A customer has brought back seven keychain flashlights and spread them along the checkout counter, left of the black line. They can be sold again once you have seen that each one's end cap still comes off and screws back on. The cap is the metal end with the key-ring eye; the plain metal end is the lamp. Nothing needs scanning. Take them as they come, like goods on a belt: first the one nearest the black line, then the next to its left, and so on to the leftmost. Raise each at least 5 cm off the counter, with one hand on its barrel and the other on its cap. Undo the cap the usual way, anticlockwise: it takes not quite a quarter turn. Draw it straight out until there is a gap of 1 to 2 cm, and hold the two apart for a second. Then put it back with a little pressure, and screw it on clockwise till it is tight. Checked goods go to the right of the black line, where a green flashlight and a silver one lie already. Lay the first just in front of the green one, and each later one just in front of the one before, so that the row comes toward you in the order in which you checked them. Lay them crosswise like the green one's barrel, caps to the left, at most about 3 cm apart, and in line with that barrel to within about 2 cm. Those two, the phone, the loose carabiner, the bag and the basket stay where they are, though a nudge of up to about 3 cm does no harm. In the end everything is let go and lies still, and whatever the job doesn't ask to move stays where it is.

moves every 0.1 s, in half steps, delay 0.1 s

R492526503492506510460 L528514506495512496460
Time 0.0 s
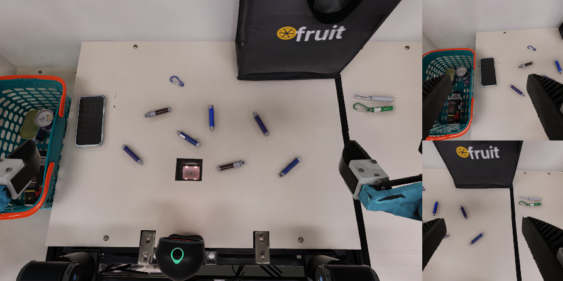C573 R561592277500564577600498501094 L421591276502565576600504494093

R486554507483512518460 L555526511490524492460
R488556508483514518460 L555528511490524492460
R489562512479518519473 L568534515486528490463
R487566513477518520486 L575538520482530488476
R490552514480516518500 L564530518485526488491
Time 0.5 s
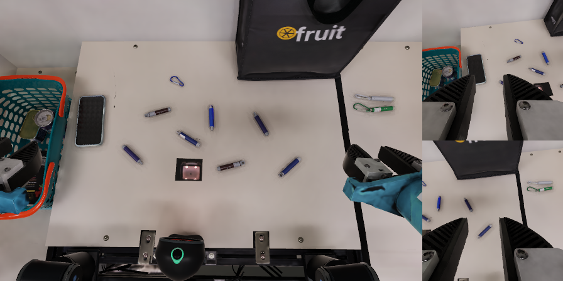C573 R558601278498572569599509494036 L429596277514569571598499481028

R487554513479516516500 L569532517485526488500
R486556514478518517500 L574534518487528487500
R484552513479518516500 L569530517487526487500
R484554513478518514500 L573530519488526486500
R483556514476518514500 L579532522487528484500
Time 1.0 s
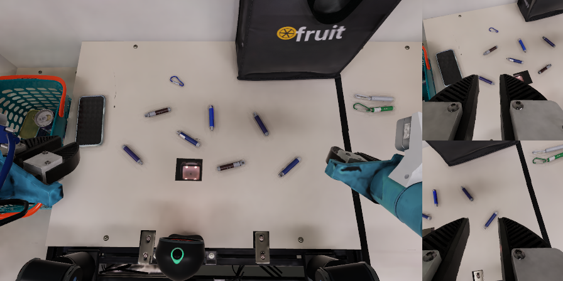C573 R556613279497583556596518479034 L442603279531575558593489464024

R486552512476518511500 L574530521490524485500
R485556510476518511500 L576532521487524484500
R484558508476520511500 L581532521486524483500
R484558508478520510500 L578530520489524483500
R485558510478520510500 L581532521488522482500
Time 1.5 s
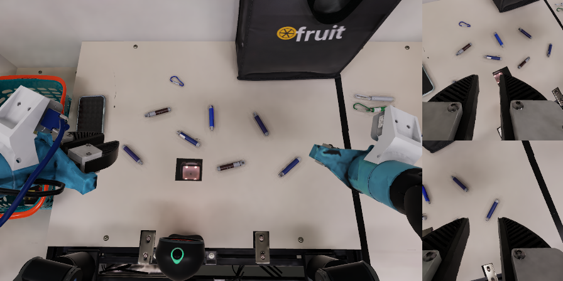C573 R553624281497591541591519464034 L457610282547577543584476450024

R485560510477520508500 L584536521486522483500
R485560510478520507500 L585534520485522481500
R487562509478522507500 L585536520485520481500
R488562508477524505500 L585536520485518481500
R487562506477524505500 L585536520485518481500
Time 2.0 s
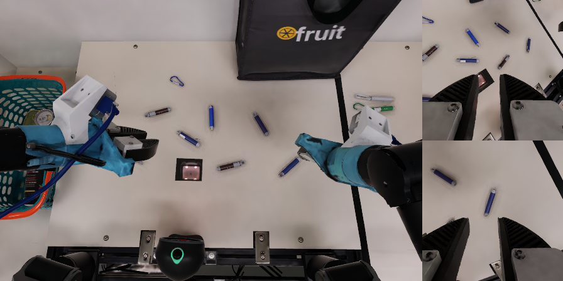C573 R551637282498597525584515448034 L472618285561575525572462442024

R489562505478524503500 L587536519485516481500
R491564504478524503500 L587534519485514481500
R492564503477524501500 L586530522486514483500
R496566501478524500500 L588526524488512482500
R497564499477524498500 L588526524488510482500
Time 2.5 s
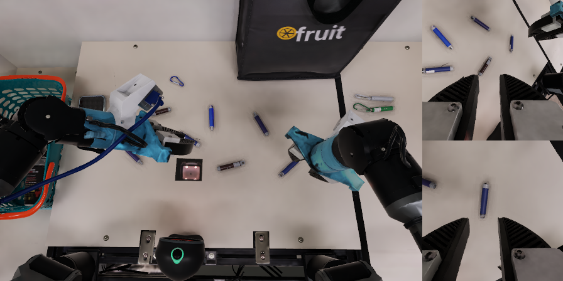C573 R550650283501600509574506433034 L489627288570571508560447440024

R497560499480522499500 L582524523489508483500
R497544499484516498500 L561514520492506488500
R497524499493510500500 L552510516493504490500
R497512499497506499500 L548508514494502492500
R497506499 L545510514494502492500
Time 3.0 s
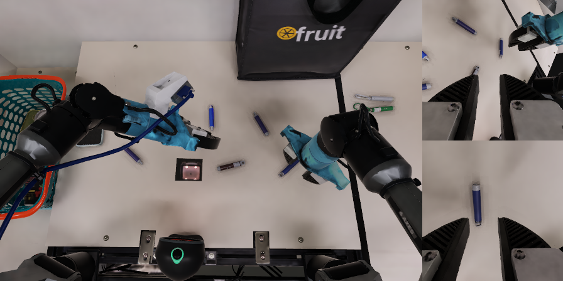C573 R550659283502600499566497425034 L501633290576565498553438442024

R499506498 L540508514494502492500
R501506497 L535506513497502492500
R501506497 L531502511498502494500
R499504498 L529502507498502494500
L527500508498500494500
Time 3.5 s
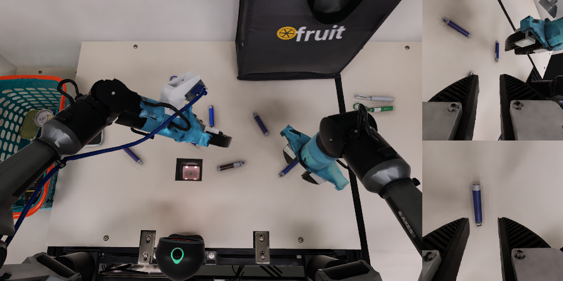C573 R550659283502600498565497424034 L507635292577563494550434444024

L525502510498500494500
L525502510
L520498508
L516496506
L511494505
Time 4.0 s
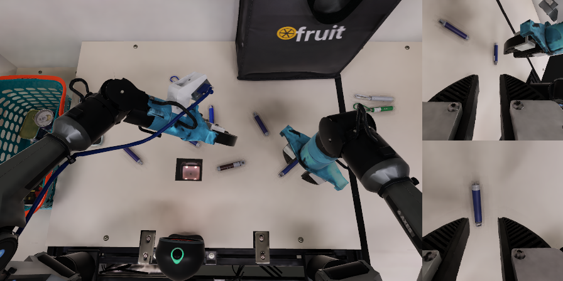C573 R550659283503600498565497424034 L510637293578562493549432445024

L511494505
L511494505
L511494505
L508496504
L504498502
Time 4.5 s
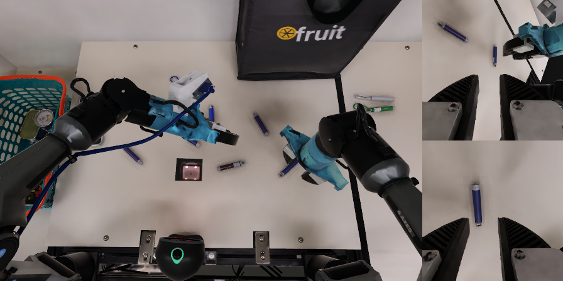C573 R550659283503600498565497424034 L511636293579561494548432445024

hold
hold
hold
R501506502498500501493
R501512504498498501493
R499512506
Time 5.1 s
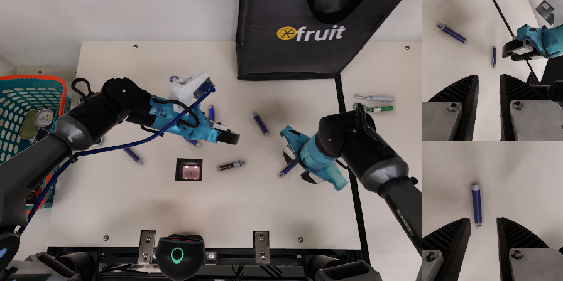C573 R550660283503600498565496424030 L511636293579561494548432444024

R499514506
R501514504
R501514504
R501514504
R501514504
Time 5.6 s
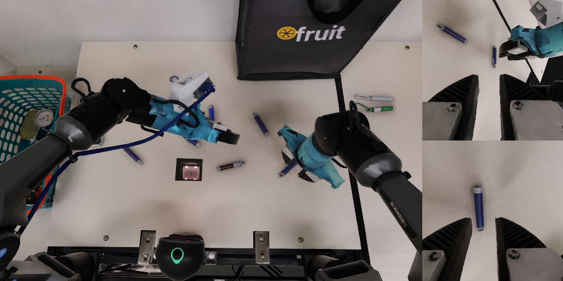C573 R550663284502600497565496424028 L511636293579561494548432444024

R501512504
R501514504
R501516504
R501514504
R502514506
